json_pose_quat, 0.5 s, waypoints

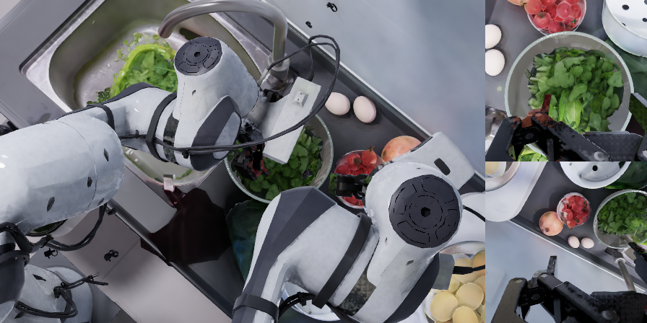R 476 -101 593, 25 13 -96, -56 83 -3, 88. L 469 80 369, 12 -35 -93, -95 -31 0, 87. Camera 183 -95 1585, 19 16 -97, 66 -75 0
{"right": {"position": [0.476, -0.101, 0.593], "rotation": [0.142, -0.292, 0.945, 0.027], "gripper": 0.088}, "left": {"position": [0.469, 0.080, 0.369], "rotation": [0.108, 0.795, -0.577, 0.153], "gripper": 0.087}}

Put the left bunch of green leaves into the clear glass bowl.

{"left": {"position": [0.441, 0.082, 0.403], "rotation": [0.105, 0.796, -0.577, 0.148]}}
